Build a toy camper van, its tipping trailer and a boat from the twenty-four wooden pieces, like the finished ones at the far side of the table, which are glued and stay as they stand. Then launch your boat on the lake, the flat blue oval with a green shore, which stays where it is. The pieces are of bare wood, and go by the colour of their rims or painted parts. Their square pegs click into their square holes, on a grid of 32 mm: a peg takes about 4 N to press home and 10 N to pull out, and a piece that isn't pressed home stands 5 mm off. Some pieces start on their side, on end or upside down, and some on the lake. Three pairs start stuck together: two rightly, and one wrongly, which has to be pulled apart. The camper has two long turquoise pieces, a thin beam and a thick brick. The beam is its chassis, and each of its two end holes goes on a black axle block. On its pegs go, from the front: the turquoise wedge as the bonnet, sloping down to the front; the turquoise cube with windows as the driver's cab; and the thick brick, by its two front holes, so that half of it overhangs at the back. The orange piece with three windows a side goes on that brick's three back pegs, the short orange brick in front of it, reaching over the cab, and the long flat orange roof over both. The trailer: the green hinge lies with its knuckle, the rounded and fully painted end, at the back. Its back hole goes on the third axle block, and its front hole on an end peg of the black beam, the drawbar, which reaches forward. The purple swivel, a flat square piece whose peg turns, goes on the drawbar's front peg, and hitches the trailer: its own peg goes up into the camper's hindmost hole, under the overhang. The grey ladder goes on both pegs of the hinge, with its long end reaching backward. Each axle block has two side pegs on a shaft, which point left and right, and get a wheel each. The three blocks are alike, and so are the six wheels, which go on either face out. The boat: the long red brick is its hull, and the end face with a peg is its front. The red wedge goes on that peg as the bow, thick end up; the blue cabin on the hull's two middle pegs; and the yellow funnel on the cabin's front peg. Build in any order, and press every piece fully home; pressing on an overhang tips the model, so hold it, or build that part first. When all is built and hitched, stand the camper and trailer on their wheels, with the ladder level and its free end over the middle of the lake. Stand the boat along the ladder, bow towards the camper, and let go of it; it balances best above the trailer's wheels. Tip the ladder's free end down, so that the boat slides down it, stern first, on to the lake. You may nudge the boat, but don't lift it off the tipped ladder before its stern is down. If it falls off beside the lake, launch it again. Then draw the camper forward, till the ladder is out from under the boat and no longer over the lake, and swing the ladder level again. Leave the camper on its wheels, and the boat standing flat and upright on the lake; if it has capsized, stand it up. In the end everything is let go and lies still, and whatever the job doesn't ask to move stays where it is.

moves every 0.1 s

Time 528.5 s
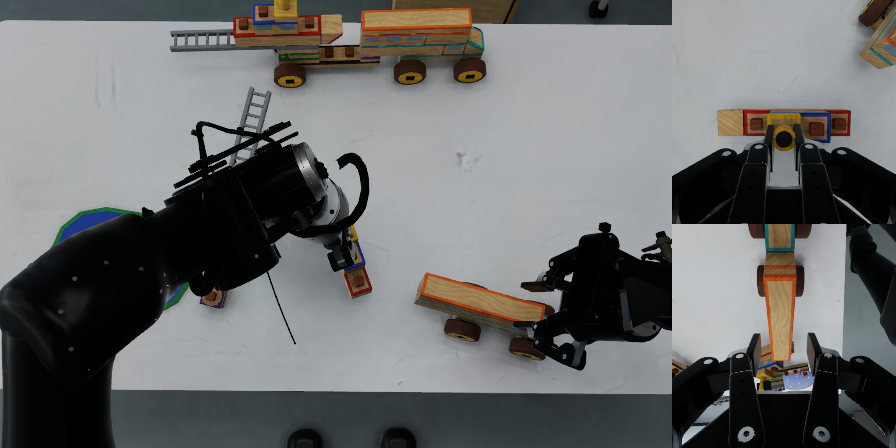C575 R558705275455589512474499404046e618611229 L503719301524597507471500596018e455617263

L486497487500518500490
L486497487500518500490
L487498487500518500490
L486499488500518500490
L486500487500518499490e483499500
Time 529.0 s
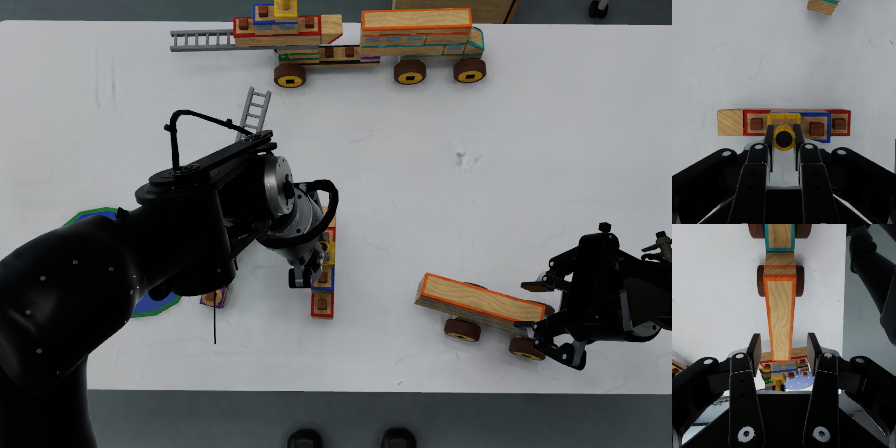C575 R558705275455589512474499404046e618611229 L496719295525597499506500600018e451614262

L486500487500517499490e482500500
L488500486499517499490
L488500486500518500490
L487500486500518500490
L487500486500518499490
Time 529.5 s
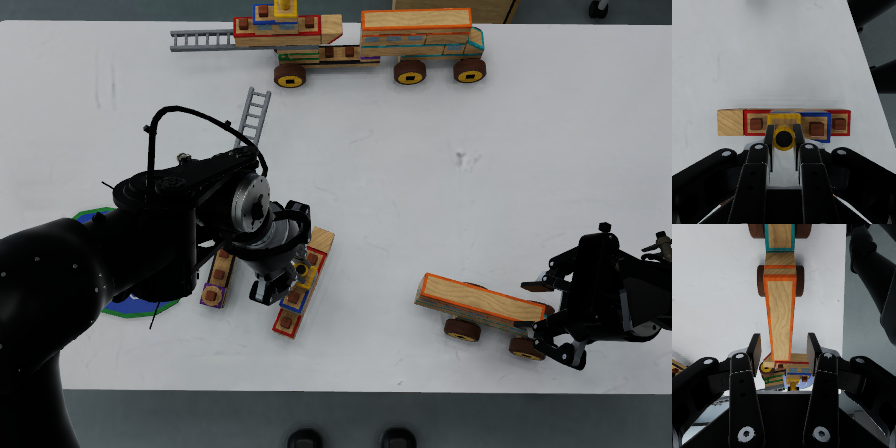C575 R558705275455589512474499404046e618611229 L489719287523597490539500592018e446612261

L486500487500518499490
L486500487500518500490e510490495
L486500487500518501490e508491496
L487500487500518501490
L487501487500518500490
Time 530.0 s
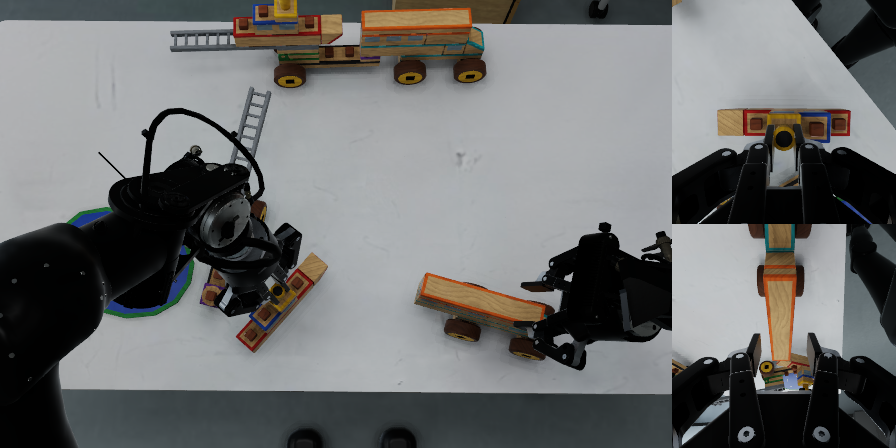C575 R558705275455589512474499404046e618611229 L482720280518597482568501574018e447609259

L488500486500518499490
L487500486500518500490e507493496
L487500487500518500490e510492496
L486501487500519500490
L487501486500519500490
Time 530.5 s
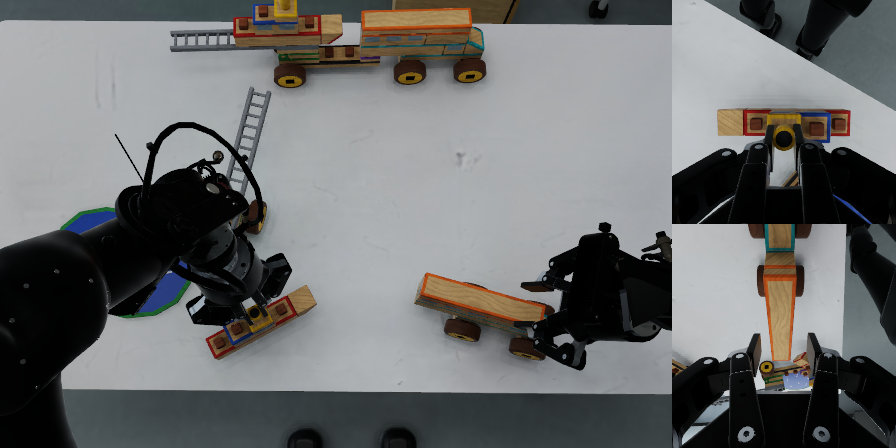C575 R558705275455589512474499404046e618611229 L474721273511597477589500546018e449607258

L488501486500518500490
L488500487500518499490e506494496
L488501486500518499490e505495497
L487503486500518501490
L494502491499510500490
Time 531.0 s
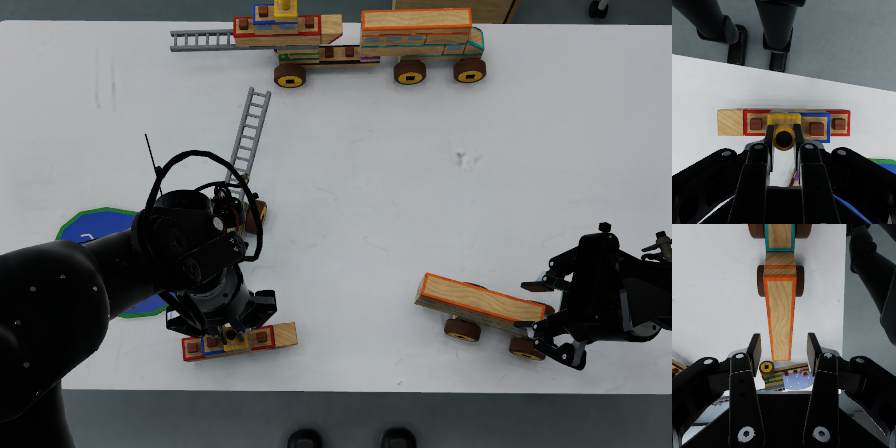C575 R558705275455589512474499404046e618611229 L468722267503597475599501515018e449605257

L496502493499507499490
L494505492500509499490
L494505491500509499490
L498503495500505499490
L500503498
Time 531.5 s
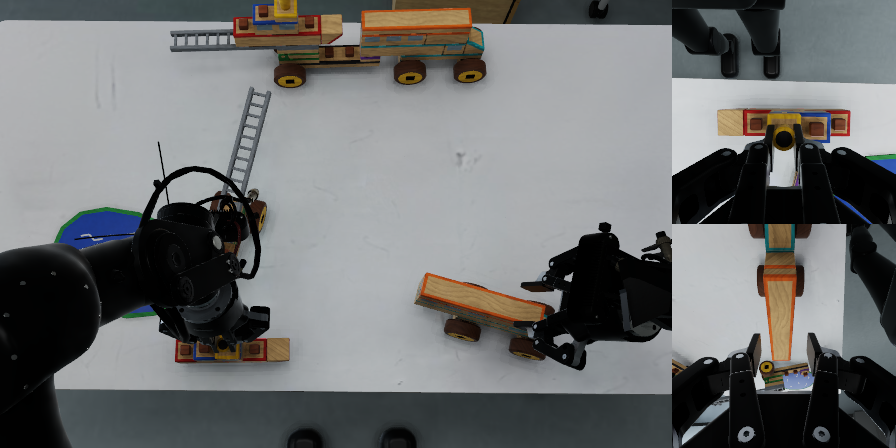C575 R558705275455589512474499404046e618611229 L465724265501597475600500502018e448606258

L500506498
L500507498499501500490
L501507498
L501507500
L501505500
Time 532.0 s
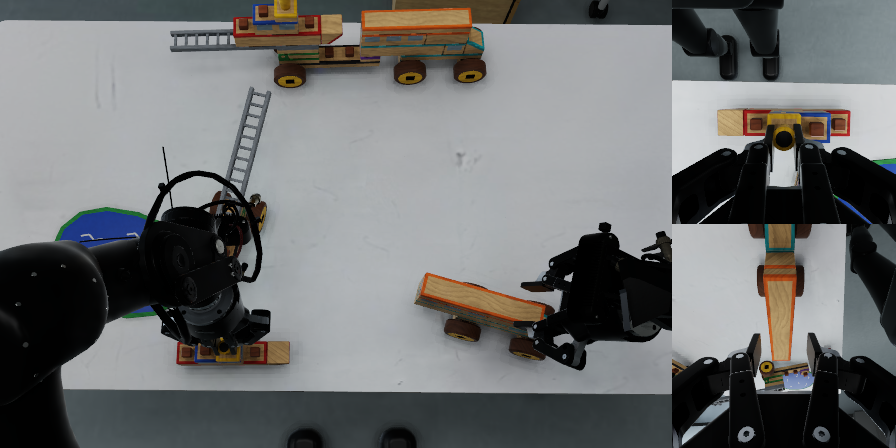C575 R558705275455589512474499404046e618611229 L465727264500596474600500502018e448608259

hold
Le495501500
Le494501500
hold
hold
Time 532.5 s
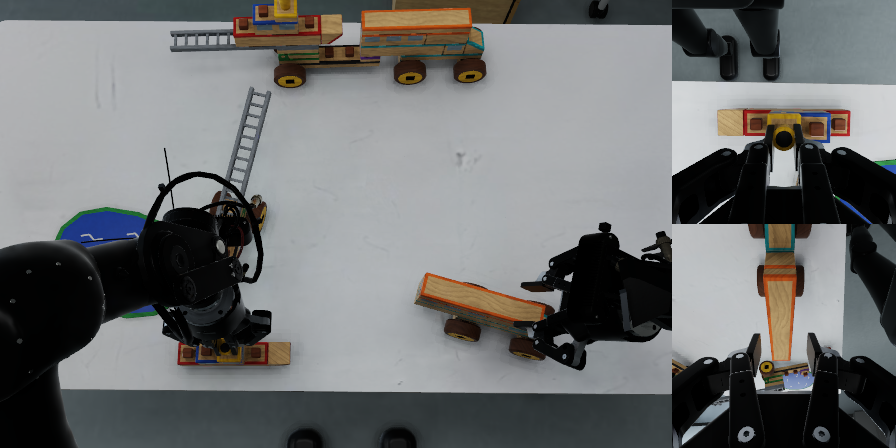C575 R558705275455589512474499404046e618611229 L465728264500596474600500501018e447609259

hold
R501503500502501507500 L500500501501500500515
R503506500504501514500 L500500500500500500515
R508510499504502515500 L500499498499500500512
R509510499503501515500
R501519500502501511500
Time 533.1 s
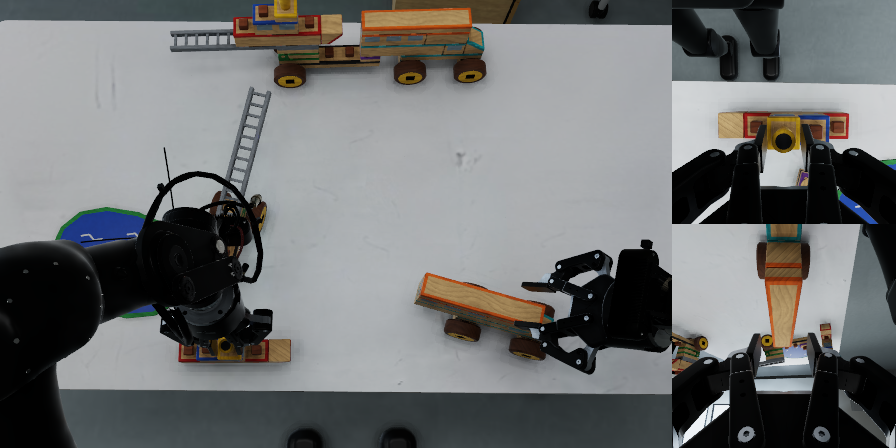C575 R558708276435574519474501403046e622617226 L465728264500596474600500501031e447609259

R494529502501502507500
R493520498499500504500 L499486506
R499508497 L499473512501501500500
L496485527505504500500
L493503533507508499500
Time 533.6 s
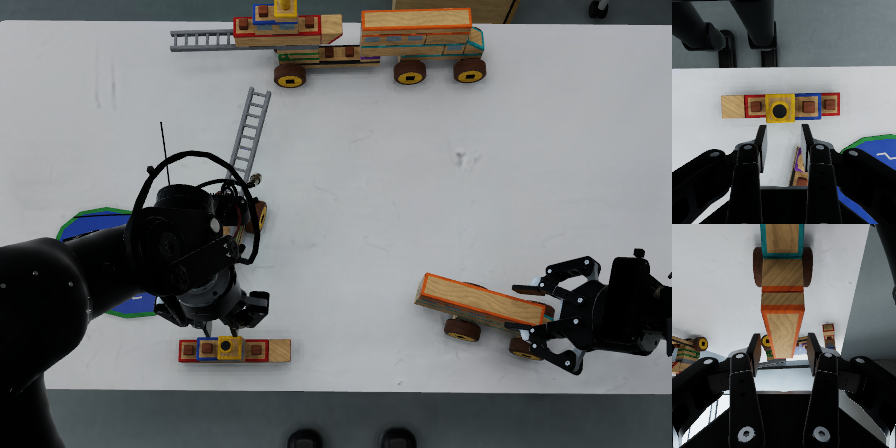C575 R557714276432571519473500404046e621619232 L464722271499597478600500496031e446606258

L492512533506508499500
L496508518503504499500
L496511517503504500500
Re497497504 L494516524505507500500
Re496496504 L493518526505508500500
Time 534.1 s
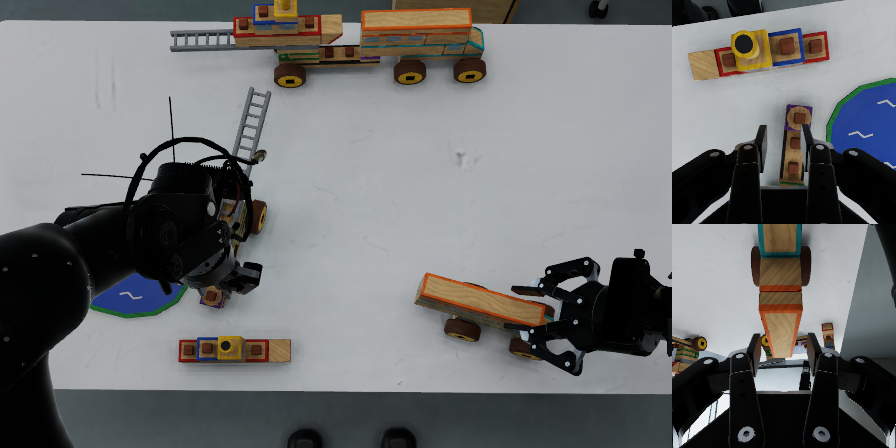C575 R556714276432571519473500404046e620619232 L460728285498599487599500484031e444613261

L496513517503505499500
L498514511502503499514
L498515508501503500514
L498515506501502500509
L500512504e495513504
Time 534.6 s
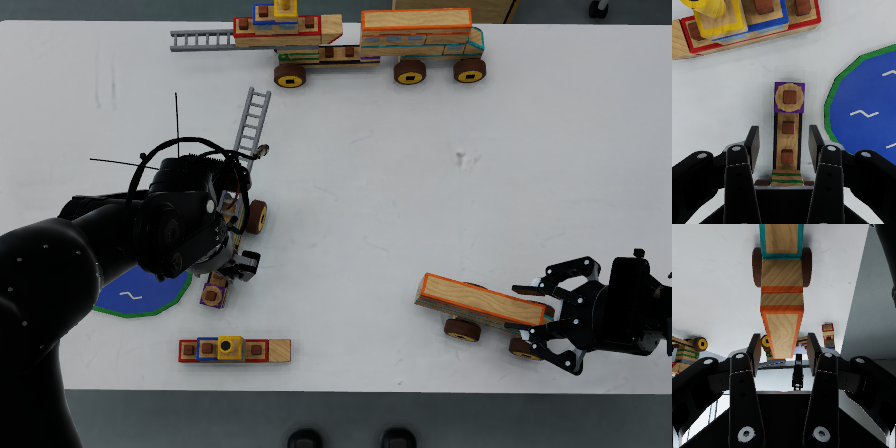C575 R557714276432571519473500404046e620618233 L459735290498600491598500479045e443620264

L499510503500502500500e495511503
L499508503
L499507503501501500500
L500507503
L500507502
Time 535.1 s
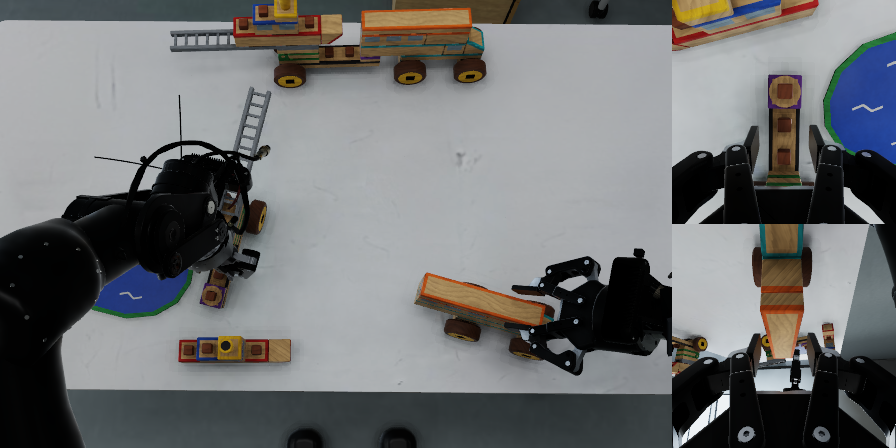C575 R557714276432571519473500404046e620618233 L458739292498600492597501477045e442624265

L500507502500502500500
L500504500
Re497497503
Re497497503
hold
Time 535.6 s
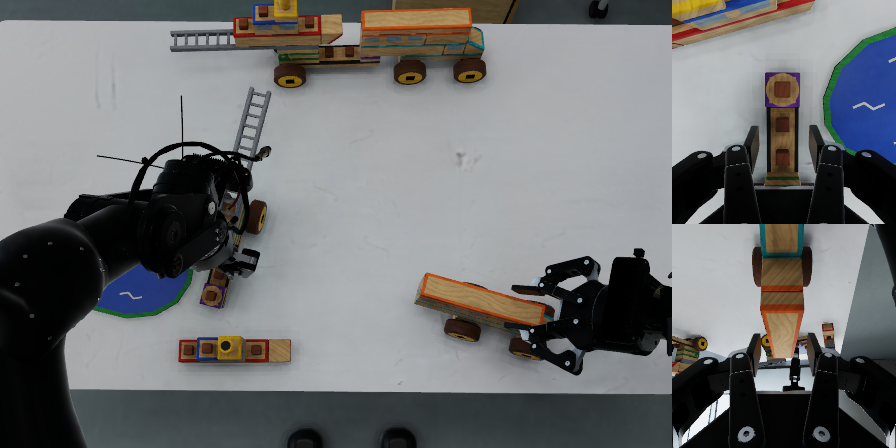C575 R557714276432571519473500404046e619618234 L458740293497600493597501476045e442626265

hold
hold
R493508502 L500510499
R486515504 L500520498
R486514501 L500520497
R489511500 L500515498
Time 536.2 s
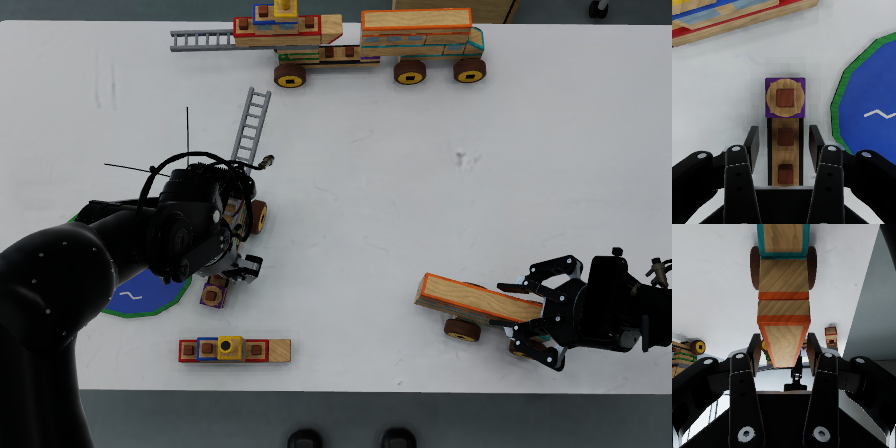C575 R552719278432571519473500404046e616620239 L459746292498600492597500475045e442630266

R492507501 L499510500
R494505500 L499507499
R497502500500500500460 L499504500500499500460e494505500
R499501500500500500460 L499502500500499500460e494504500
R499500500500500500467 L499500501500499500467
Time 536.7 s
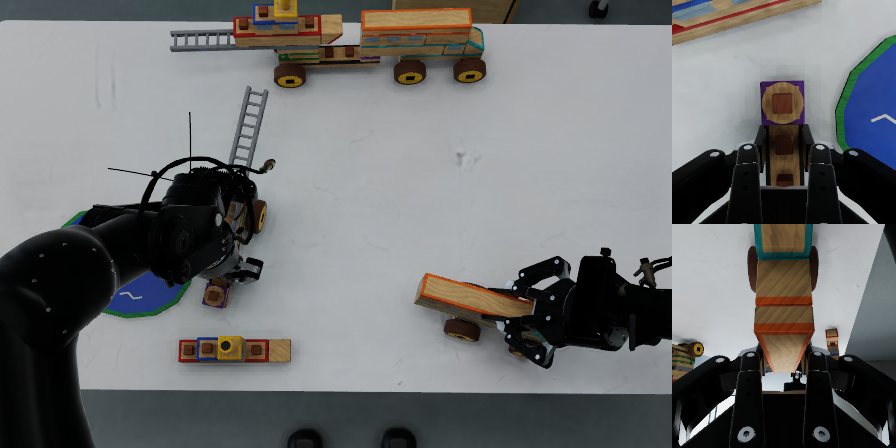C575 R551721278432571519473500404032e615621242 L459749292498600492597500476032e441633266

R499500500500500500469 L498500501500500500469
R499500500500500500469 L498500501501500500469
R499500500500500500469 L499500500501499500469
R499485500 L499485500
R498471500 L500471500500498500490
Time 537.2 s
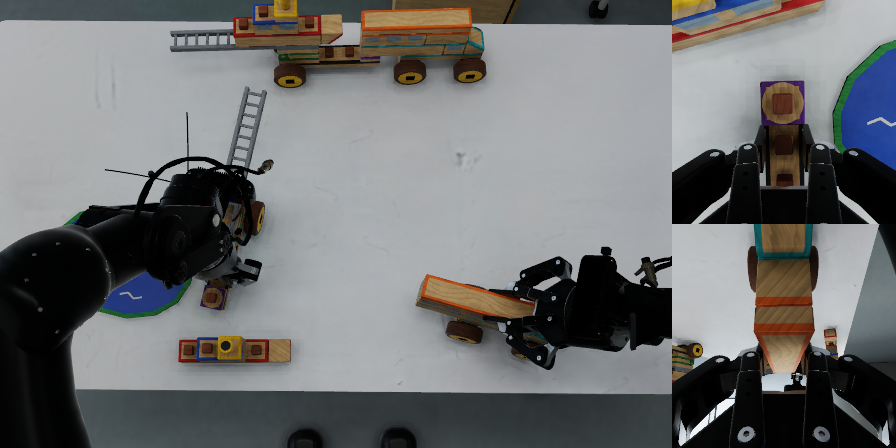C575 R551718278433572518473499404032e615619241 L459745291498600492597500477032e441631266

R482472505501498502490 L502475504501493500490
R469483508501497501490 L503486503501489500490
R465489506501496501490 L503492501500488500490
R464495506501495501490 L502494502500488500490
R464500507500495500490 L502496502501488500490
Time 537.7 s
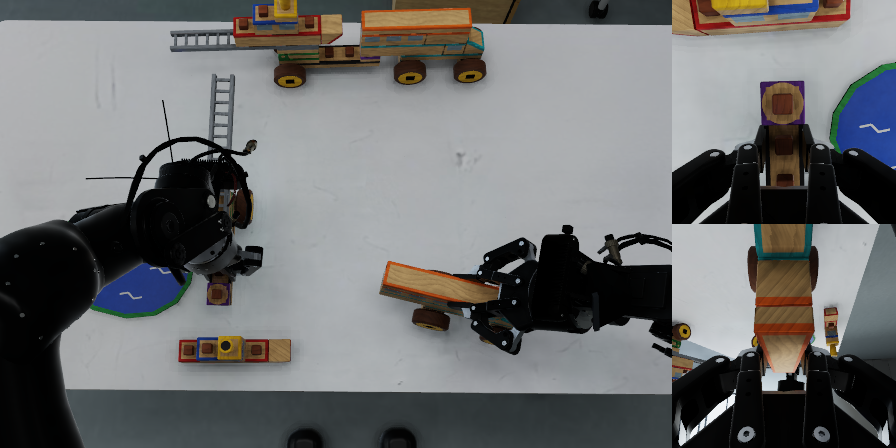C575 R536711281431571516478500403032e610616245 L460740291500600491600500497032e441625265

R463503506500495500490 L502497502501488500490
R477502504501497500490 L501498501500494500490
R477502503501497500490 L501499501500493501490
R470503507500497501490e484509516 L502499501501489501490
R462502507500496501490e479511519 L503499501501489500490e509495500
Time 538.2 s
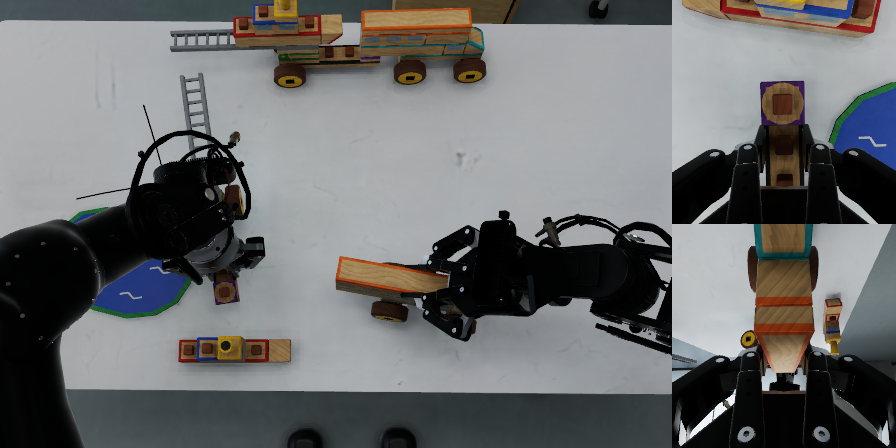C575 R522713284431571512483500401032e600619255 L461739291502600491599500516032e441625265

R478501504 L502499501500494500490e510495500
R477502503501497501490 L502499502500491501490
R470505507500497501490 L504500501500484500490
R477503504500497501490 L502500501501490500490
R485505502 L503500500501490500490e507497500
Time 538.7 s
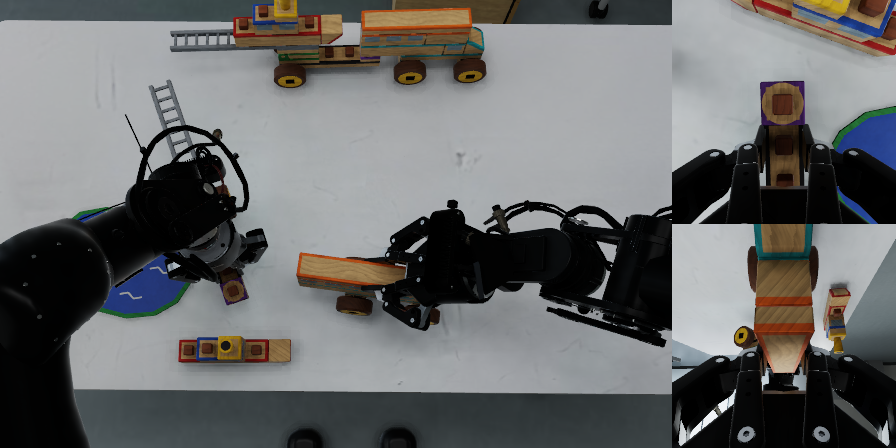C575 R511715287430571509487500401032e592622261 L463739291504600492594500535032e443624265

R486508502500498500490 L504501500500484500490e508497500
R489509502 L504501501500483501490
R495509501 L504501501500483501490
R498508500 L504501500500483500490
R499507500 L504502500500482500490
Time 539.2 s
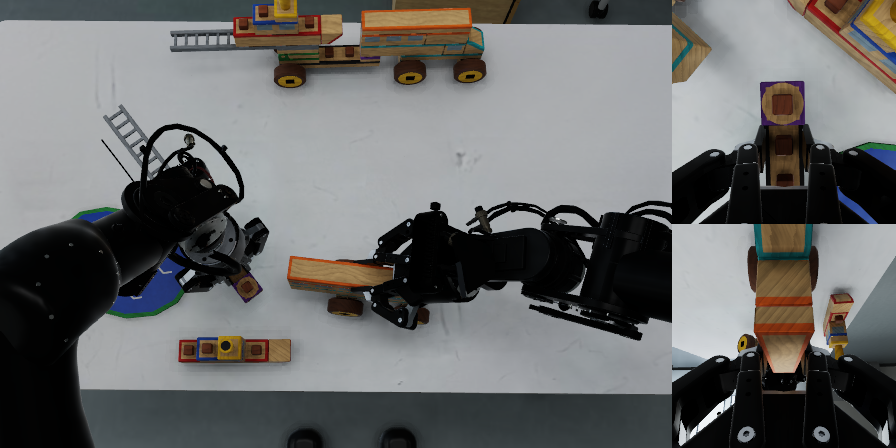C575 R508720287430571508489500401032e589626263 L465740292506600493577500563032e445624265

R499503501 L504502499500482500490
L504502499500482500490e504499500
L504502498499482500490e504499500
L503501500500483501490
L505501500500482500490
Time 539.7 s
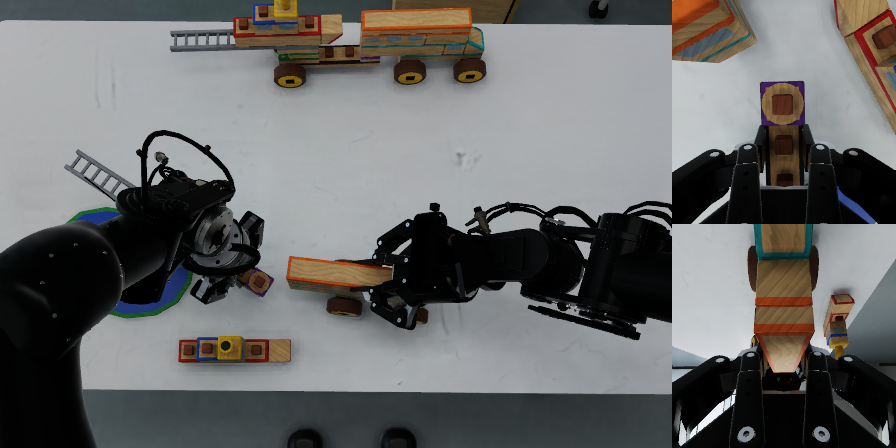C575 R507720287430571508489500401032e589627263 L468741292508600495551500586032e445624265

L505502498500482500490
L504503498500482500490
L504503499499482500490
L504505499499482500490
L504506500500482500490
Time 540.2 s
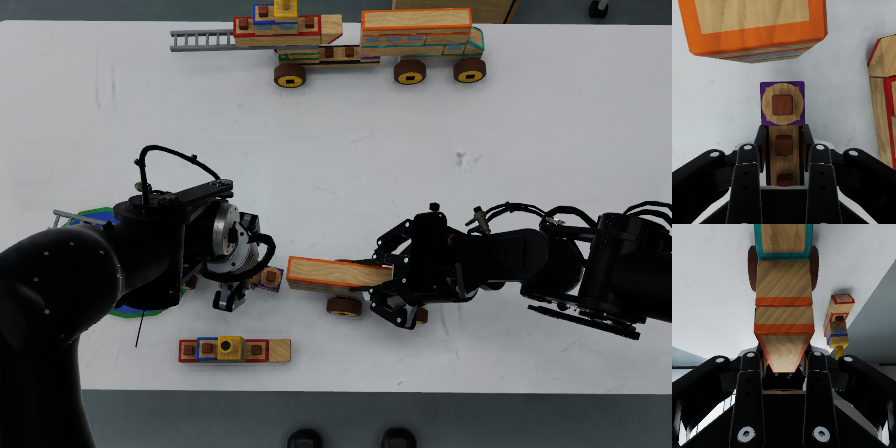C575 R507720287430571508489500401032e589627263 L470743291510599498520500598032e444626266

L502507499500489500490
L500507499500496500490
L499507499
L500507500
L500507499500499500490
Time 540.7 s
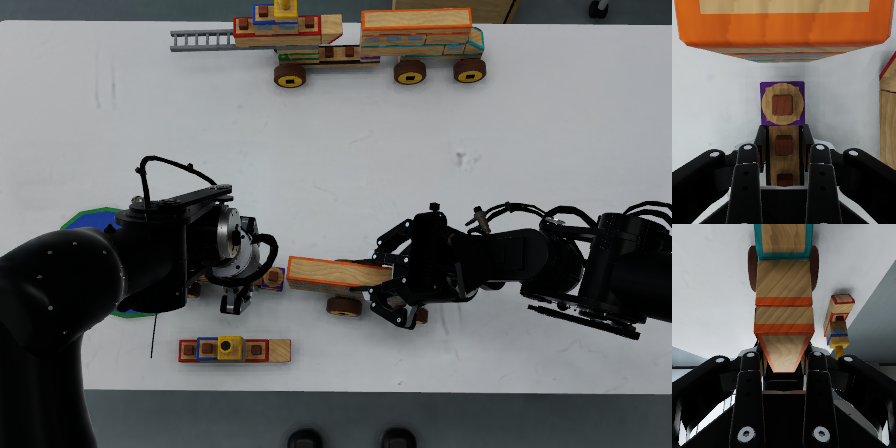C575 R507720287430571508489500401032e589627263 L471747291510599498512500599031e444629266

L500504500e495506500
Le495504500
hold
hold
hold
R502504499 L506500499
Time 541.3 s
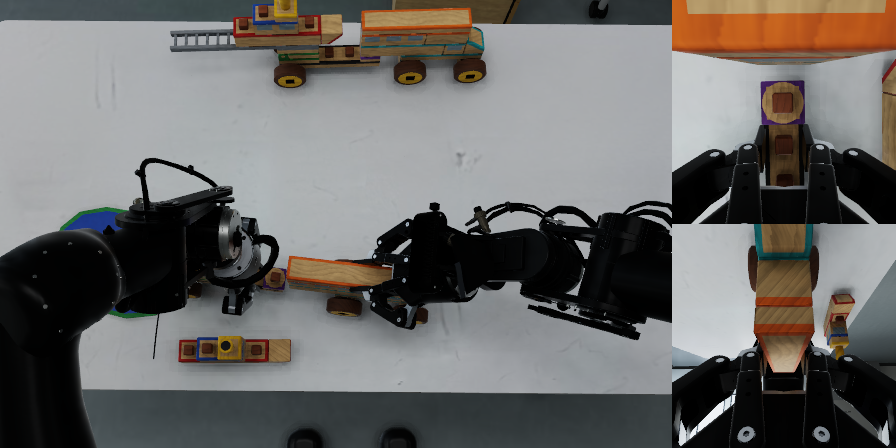C575 R507720287429570508489500401032e589627263 L471748291510599499512500599031e443631266

R505507497499500498490 L513500498499500499490
R505506497 L518500498
R505506498 L514500499500501498490
R505506498 L512500498
R505506497 L507500499
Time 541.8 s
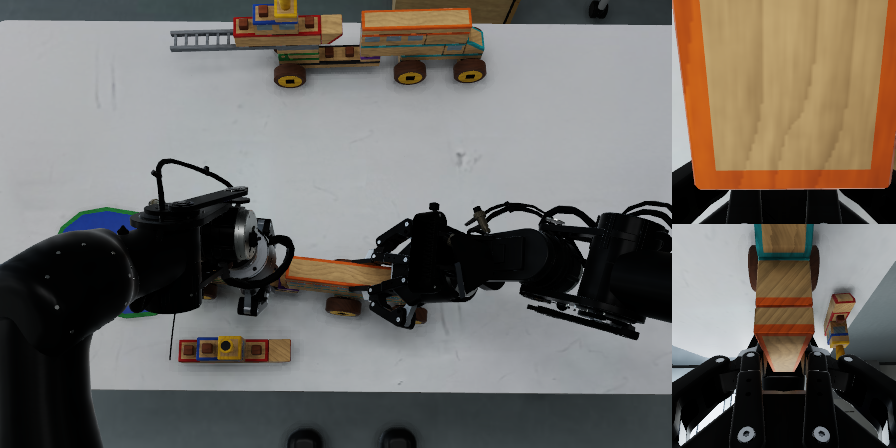C575 R507720287429570508489500401032e588627263 L477748290513599498512500599031e445632266

R505506497 L507500498e497505500
R505506497 L507500499500501499490e496505500
R505506497 L508500499
R505506497 L507500499
R505506497 L508500499
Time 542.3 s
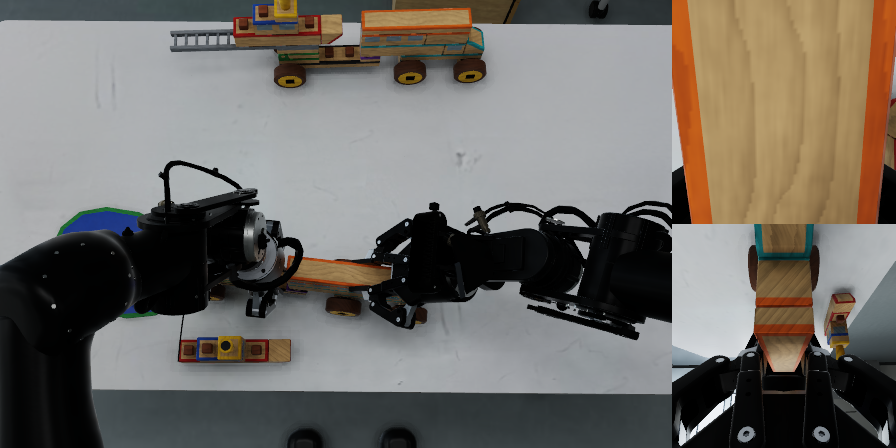C575 R507720287429570508489500401032e588627263 L480748290513599498513500599031e445633267

R505506497 L505500499
R505506497 L502500500
R505506497
R505506497
R505506497
R505506497
R505506497
R505506497
R505506497
R505506497
R505506497
R505506497
R505506497
R505506497 L500499499499501499490
R505506497
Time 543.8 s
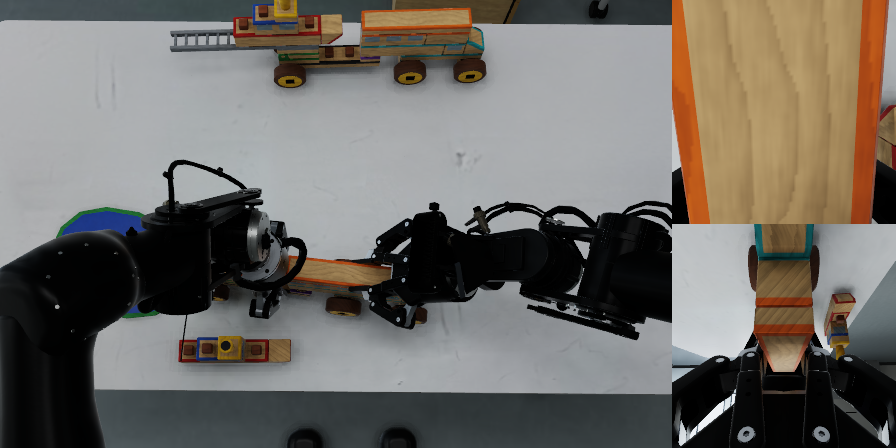C575 R507720287429570508489500401032e588627263 L481747289514599497514501599031e445633267

R505506497 L500497500499500497490
R505506497 L500496500499500496490
R505506497 L500497500500500496490
R505506497 L500498499500500497490
R505506497 L500498500499500497490
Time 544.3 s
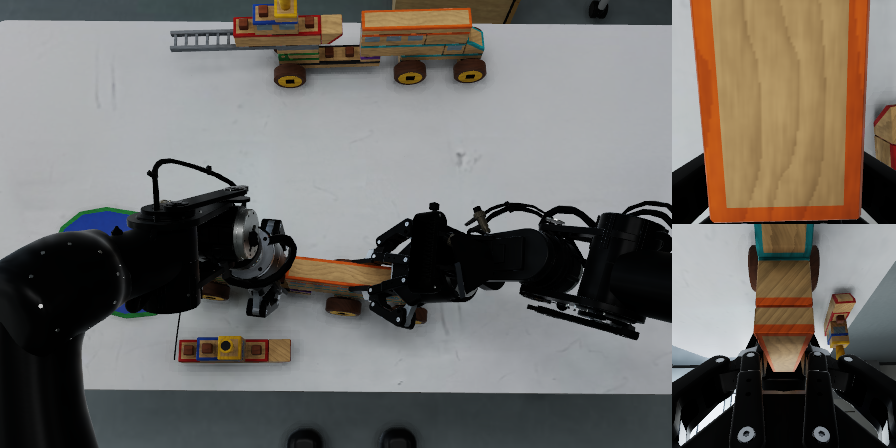C575 R507720287429570508489500401032e588627263 L482746290520598497514501599031e442633266

R505506497 L501498500
R505506497 L501497500500500497490
R505506497 L501497500500500497490e491501499
R505506497 L501497500
R505506497 L502498500
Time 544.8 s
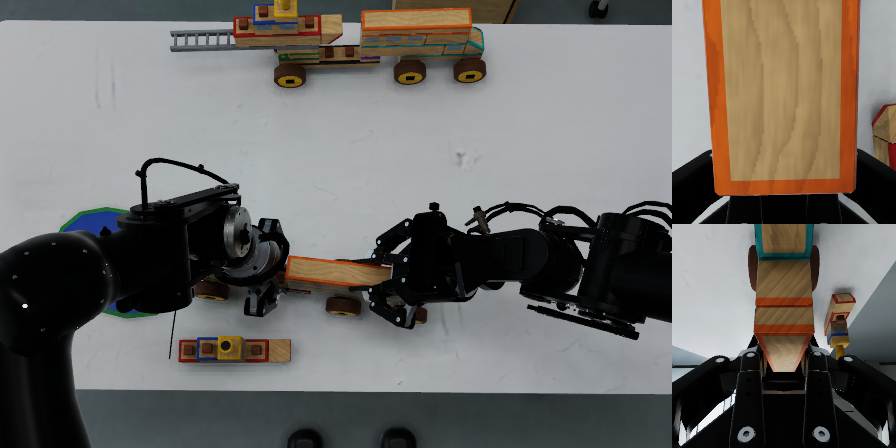C575 R507720287429570508489500401032e588627263 L481746290522597496513501599031e440633266

R505506497 L501499500
R505506497
R505506497 L501498500
R505506497
R505506497
R505506497
R505506497
R505506497
R505506497
R505506497
R505506497
R506507497 L502499500500500497490
R506508497 L503497499499500494490
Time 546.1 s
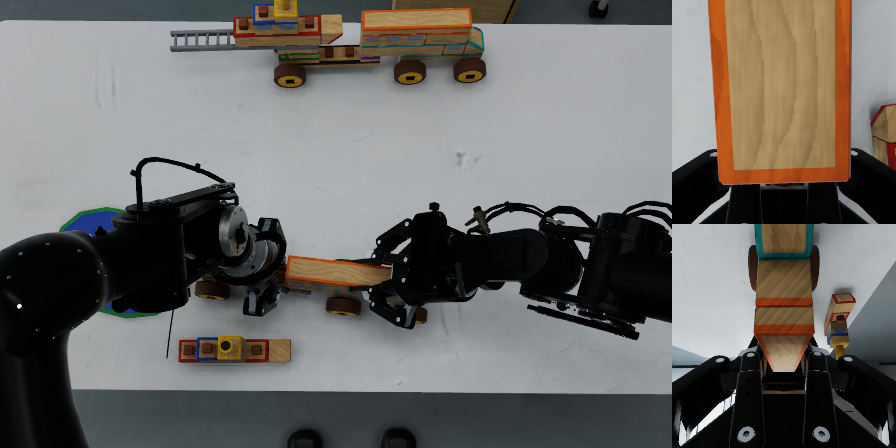C575 R507720287429570508489500401032e588627263 L482745290525597496514501599031e439633266

R506508496 L504495501499499494490
R506508496 L505494502500499496490
R506508497499500497490 L505496502500499497490
R506508496499500497490 L504497502
R506508496499500497490 L504497501
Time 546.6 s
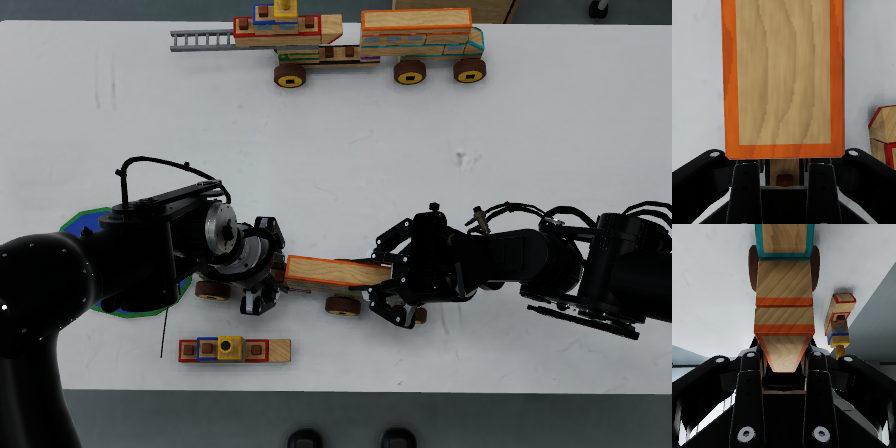C575 R507720287429570508489501401032e588627263 L482744290529596495513501599031e436633265

R506508496499500497490 L505497501
R506508496499500497490 L505498501
R505505497499500498490 L503499500
R503503498 L502501499500500500490
R502501499499500500490 L500503498
R501501498 L500503497
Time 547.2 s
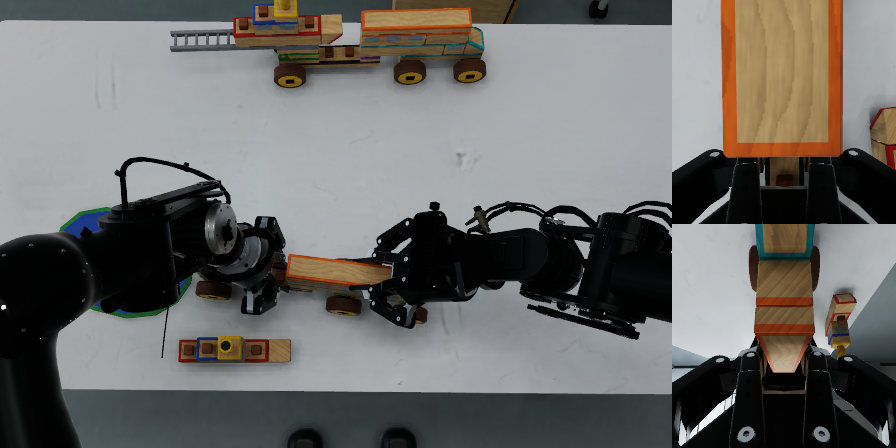C575 R507720287430570508489501401032e588627263 L482744290530595496513500599031e436633265

R501501498 L499502497
R501501498 L499502497
R501501498 L499502497e505499501
R501501498 L499502497e505499501
R501501498 L499502498
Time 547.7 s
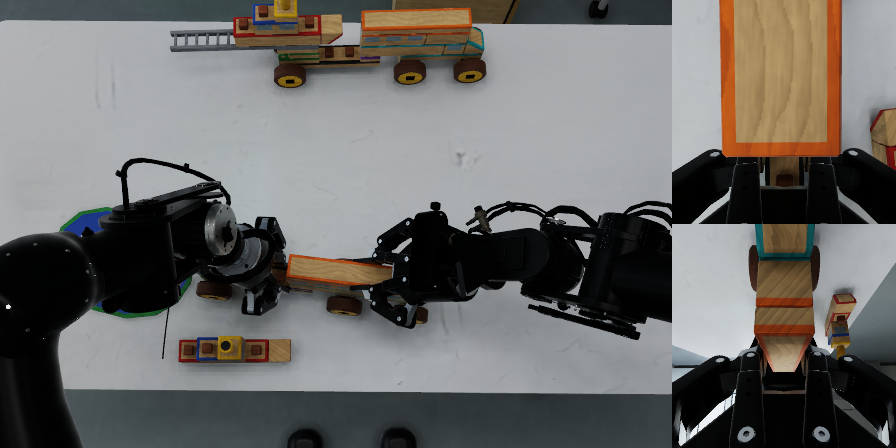C575 R507720287429570508489501401032e589627263 L482744290530595496513500599031e437632266

R501501498 L499502498
L499502498
L498501498
L498501498
L499501499
L499501499
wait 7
R500500500500500500516 L499501499499500500515
R500500500500500500516 L499501499499500500515
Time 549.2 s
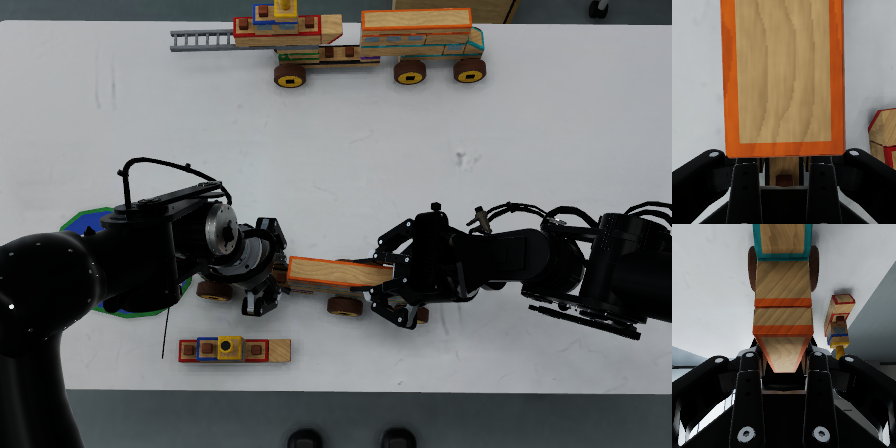C575 R508721287430571508489500401038e589627263 L482744289530595495513501599037e438632266

R500500500500500500513 L499501500500500501513
R498497502 L500499504
R498497502 L501498503
R498498501 L500499503
R498498501 L500499502
R508488498 L496487502
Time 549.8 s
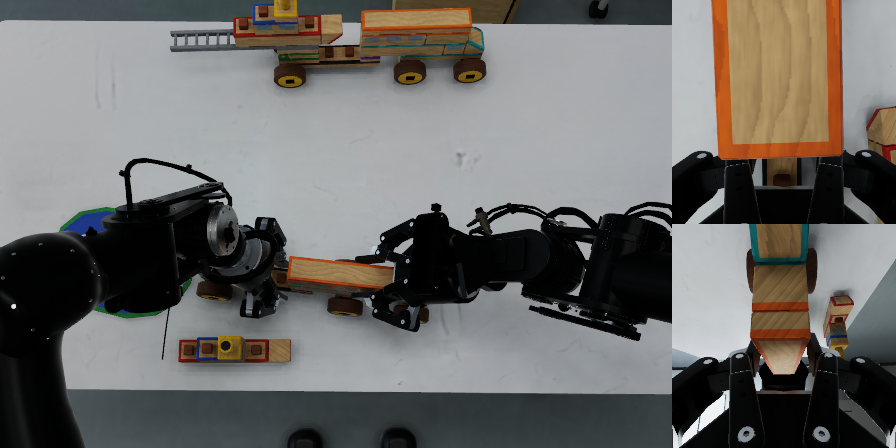C575 R508720286430571508489500401046e589626263 L482744289529596495514501599045e437631265

R518477495 L492475502
R510476486501499501500 L489469503501500500500
R496480477501499503500 L489469501502501501500
R489482470500498504500 L488469501503502502500
R493489482 L492481501
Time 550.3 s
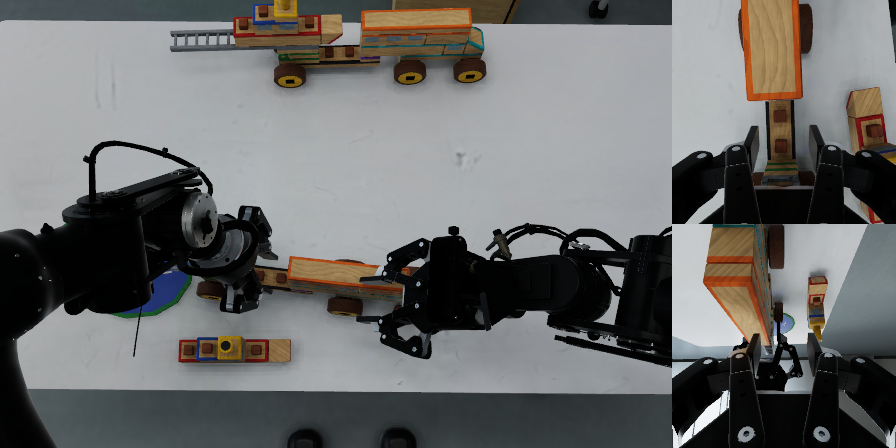C575 R509710277427568507491500400046e595620258 L478730289528596497516499599045e433620262

R490490483500499502500 L492481500502501502500
R485489477500499503500 L489475497502502503500
R481487470500498504500 L488469500503502503500
R488492480 L492480500502501502500e502479491
R483499481500497503500 L492479500502502502500e503479489
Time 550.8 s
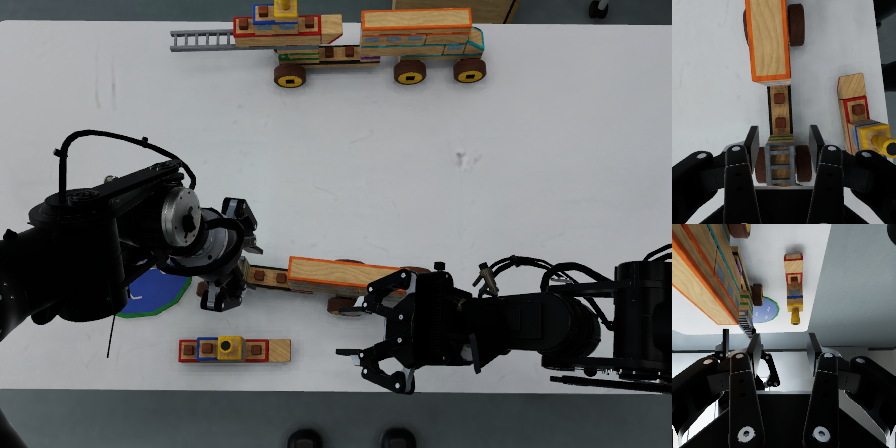C575 R501705267423564506493500400046e594619258 L473718288524597499518497598045e431609257

R476504480500497505500 L488474498503503504500
R472507473499496505500 L487468499504503503500
R475517484499497505500 L483473497504503504500
R476525494499497505500e482535513 L479477497504503504500
R478531501500498504500 L477479496504503504500
